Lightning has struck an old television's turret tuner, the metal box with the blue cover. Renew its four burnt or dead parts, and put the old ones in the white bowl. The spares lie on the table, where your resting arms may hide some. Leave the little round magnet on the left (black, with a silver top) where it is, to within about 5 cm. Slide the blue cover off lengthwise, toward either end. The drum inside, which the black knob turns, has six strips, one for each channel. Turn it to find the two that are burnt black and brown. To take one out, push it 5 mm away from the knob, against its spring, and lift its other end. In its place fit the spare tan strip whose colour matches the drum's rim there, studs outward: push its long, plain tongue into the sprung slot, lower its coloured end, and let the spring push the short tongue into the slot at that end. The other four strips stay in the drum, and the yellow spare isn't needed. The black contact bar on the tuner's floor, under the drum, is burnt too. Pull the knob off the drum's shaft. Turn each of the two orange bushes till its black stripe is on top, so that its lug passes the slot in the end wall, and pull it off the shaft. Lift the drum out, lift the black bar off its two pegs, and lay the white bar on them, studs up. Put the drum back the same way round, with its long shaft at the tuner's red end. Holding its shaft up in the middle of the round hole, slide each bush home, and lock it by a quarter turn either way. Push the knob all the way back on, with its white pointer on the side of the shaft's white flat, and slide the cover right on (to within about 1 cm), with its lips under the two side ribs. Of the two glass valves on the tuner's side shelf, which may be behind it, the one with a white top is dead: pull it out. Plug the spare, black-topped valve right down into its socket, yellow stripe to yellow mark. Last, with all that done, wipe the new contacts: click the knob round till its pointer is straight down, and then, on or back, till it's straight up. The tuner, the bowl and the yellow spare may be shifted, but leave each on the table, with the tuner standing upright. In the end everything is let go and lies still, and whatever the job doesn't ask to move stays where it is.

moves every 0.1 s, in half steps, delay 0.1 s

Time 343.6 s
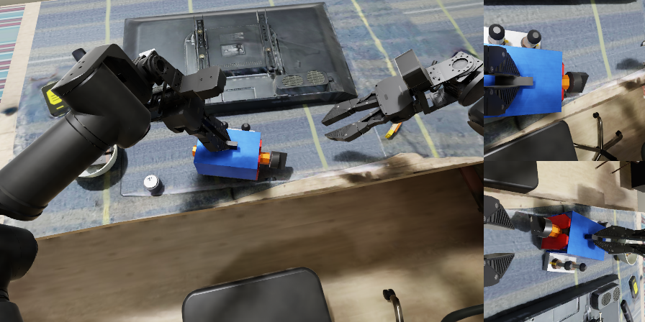C567 R550638330428569493490501600031e638584257 L491644322547588495489500401012e414593256

hold
hold
L500502500500500500520
L500500500500500500520
L500500500500500500517
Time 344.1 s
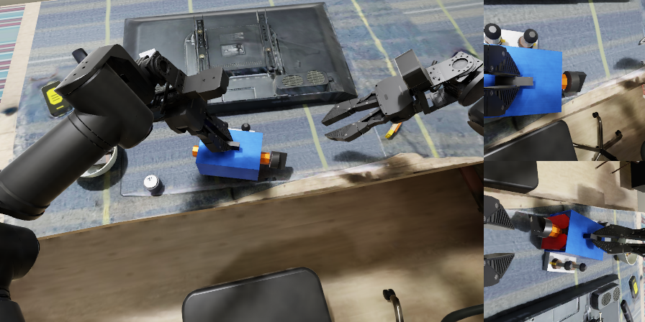C567 R550638330428569493490501600031e638584257 L492644322547588495489500401019e414593256

L500500500500500500507
hold
hold
hold
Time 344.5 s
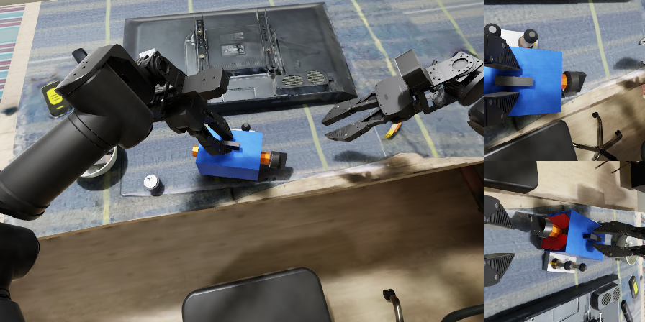C567 R550638330428569493490501600031e638584257 L492644322547588495489500401030e414593256

hold
L500484500
L500466500
R470520485501508494509 L498456502
R441540468502516488509 L494456501
R425546449498514488514 L463472506500500490511
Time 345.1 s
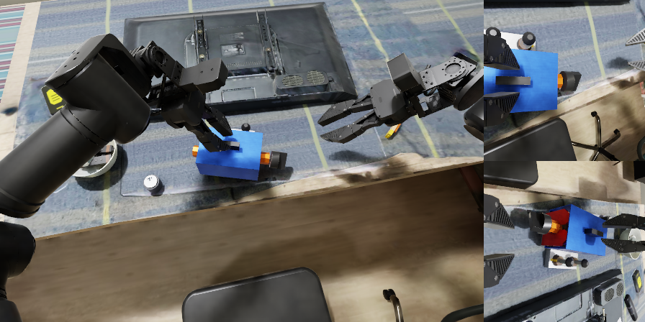C567 R546641330430572498496499600035e638584257 L491638322547588495489500401030e413591256

R425548449498514488510 L431484511499498482511
R431544454500512490514 L405502512496496475508
R438538457499510492510 L403508510497498469500
R460528471497506493507 L417542512496496473500e485552471
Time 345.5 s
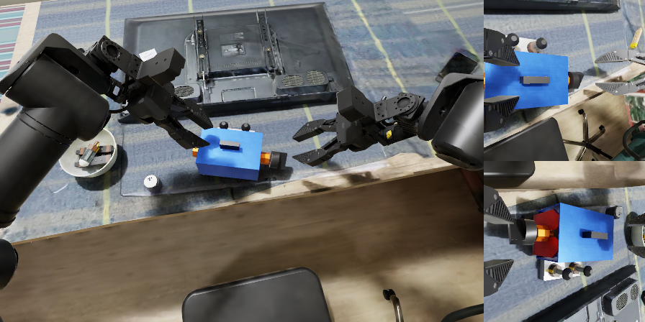C567 R531650322436577506508499600050e636585260 L478635323560580494488501401040e408593251

R473516479499502496500 L438568510495496479500e501556484
R491508494e493514505 L459574503495498483500
R497502493e498512500 L465568504496498487500
L477546504499498492500
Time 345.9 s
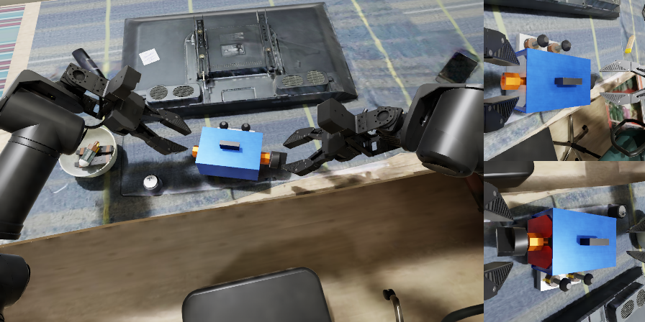C567 R527653318439579507510499599055e633588263 L466647324571570493489501401040e407602247

L486530502499498496500
L494512501
L498504500
hold
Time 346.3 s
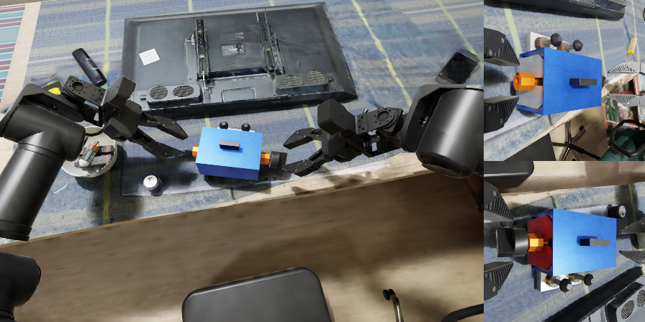C567 R527653318438579507510499599055e633588263 L463652325573568493490501401040e408606247

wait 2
R491510503 L510508500
R481520503 L520518499502500498500
R478526500498500500500 L527526496
R478528500 L525528494
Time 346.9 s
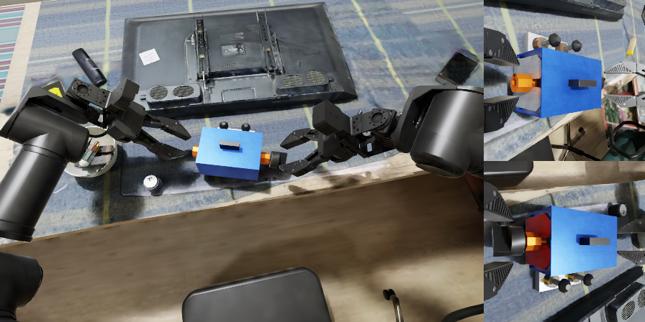C567 R524655319439579507510499599055e632590265 L465654325574567494490502400040e409607247

R477528502498500498500 L525526494502502500500
R478528500 L523526494
R486516500498500500460 L515518496500502500460
R496508499498500500460 L507508497500502502460
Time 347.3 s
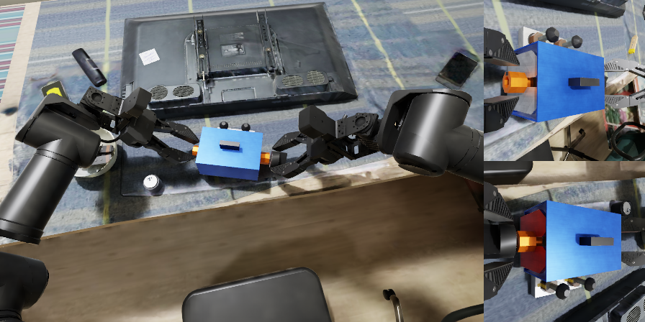C567 R520660319439579507510500599050e628592268 L470659324574567494490503401035e410609247

R500502500500500500460 L500504500500500502469
R500502500500500500460 L500504500500500500471
R500502500500500500460 L500504500500500500471
R500502500500500500460 L500504500500498502471
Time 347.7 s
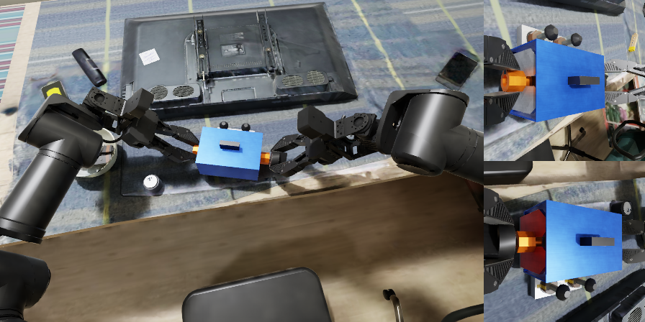C567 R520660319439579506510500599044e628593268 L471659324574567494489503401029e410609247

R498502502512500498490
R495502503527500496490
R495502503535500496490
R496502501539498496490
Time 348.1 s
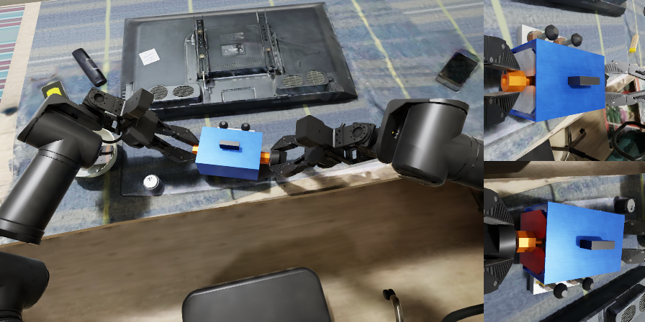C567 R520660320441579517510487599044e630593266 L470659324574567495490503401029e410609247

R496502499543498497490
R496500497543498497490 L500504498
R497500495543498495490 L502504498
R497500495545498495490e505530481 L502504498
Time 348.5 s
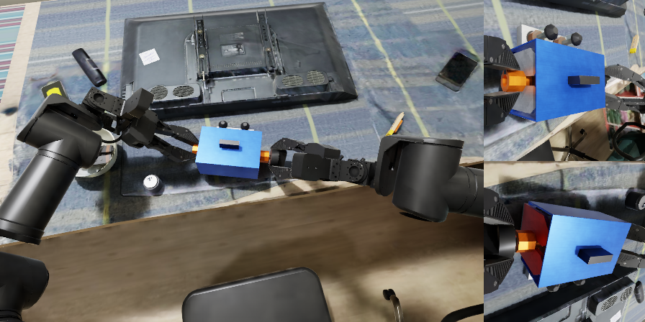C567 R520660322443571542509455589044e632594262 L470659324574568495490503401029e410609247

R497500495545498495490e503534480 L502504498
R497500495543500497490 L502504498
R497502493541498497490 L500504498
R497502493539498496490 L500504498
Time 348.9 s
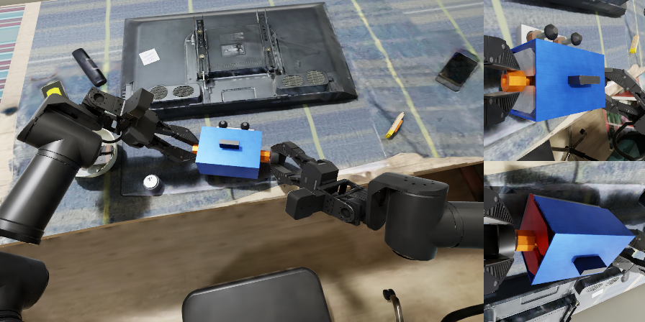C567 R520659322446555564506427568044e633600260 L470659324574568495490503401029e410609247

R497502493535500496490 L500504498
R497502495531500497490 L500504498
R495504495514498498490 L500504498
R497506495
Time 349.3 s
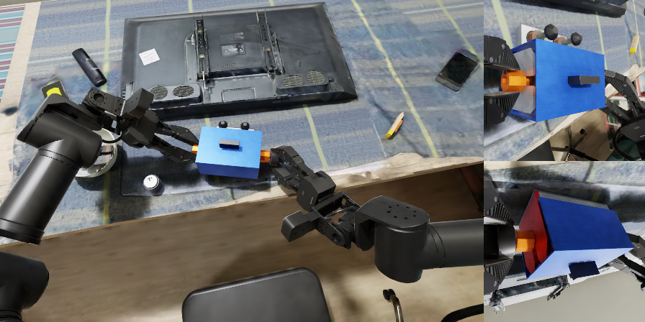C567 R520659322447539575504413548044e631605259 L470659324574568495490503401029e410609247

hold
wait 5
R498500498488500502490
R498502498473500504490
R498502498465500504490
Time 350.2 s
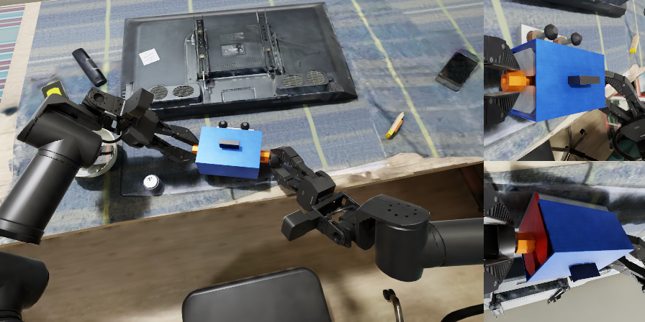C567 R520659322446543573505416553044e631604259 L470659324574568495490503401029e410609247

R497502495461500506490
R497502493457500505490
R497502493455500505490
R497502493452500506490 L500504498
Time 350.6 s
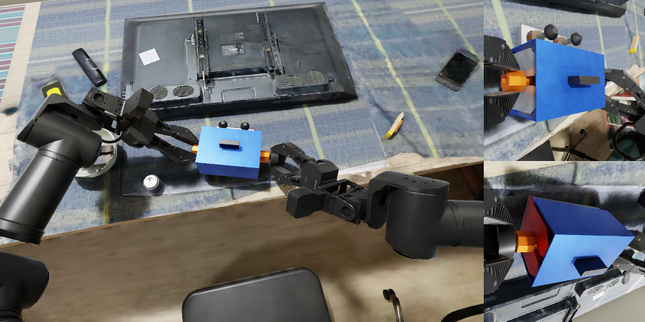C567 R520660322445560558507435576044e633599260 L470659324574568495490503401029e410609247

R497504493450500506490 L500502498
R497504493450500506490 L500504498
R497504493448500506490e485508518 L502504498
R497504491448500506490e478514521 L502502498
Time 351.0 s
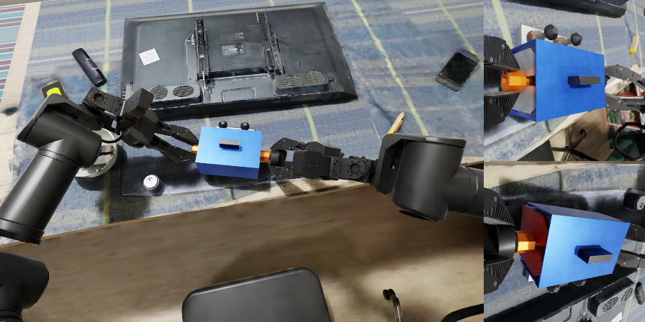C567 R520660321442575533509466594044e632596263 L470659325574568495490503401029e410609247

R497504491448502506490 L500502498
R497504491448500506490 L500504498
R497504491448500506490 L502504498
R498504489451502504490 L502504498
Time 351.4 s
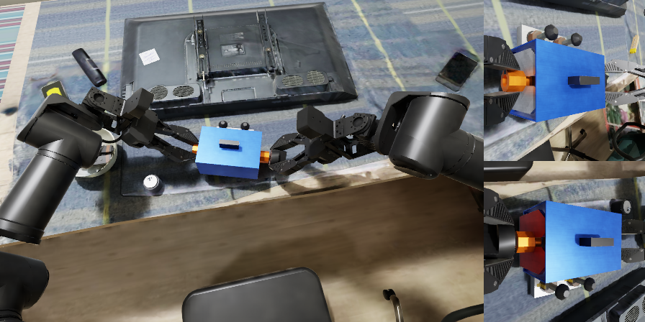C567 R520660320439579504510503599044e627597268 L470659325574568495490503401029e410609247

R498504489453502504490 L501502496
R497504491455500505490 L501502496
R497504491457500503490 L500504498
R497502491461500502490e457516525 L500504498
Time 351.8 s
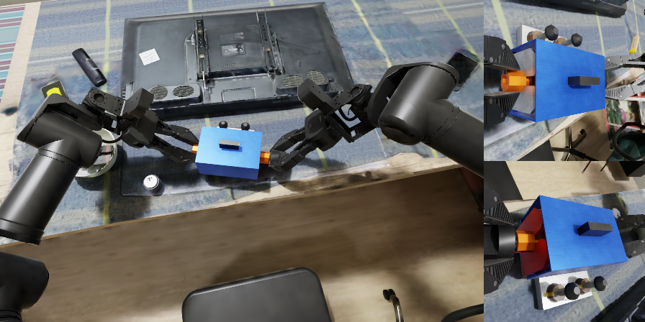C567 R520660319436574479510535593044e619599274 L470659325573568495490503401029e410609247

R497502491465500502490e460516524 L500502498
R497504493479502503514
R497504495494500501514 L500504498
R497504495498500500512 L500504498
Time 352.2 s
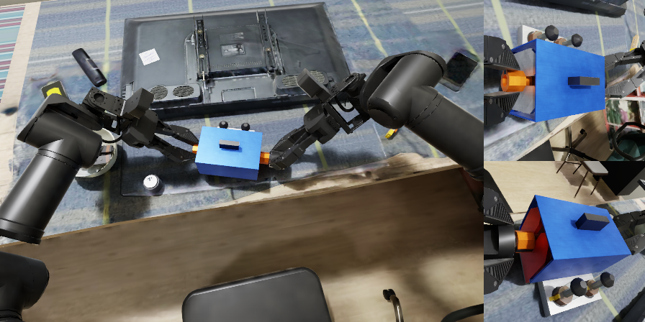C567 R519660318435568466509552585048e613600278 L470659324574568495490503401029e410609247

R502502498498500498506
hold
hold
R504502501
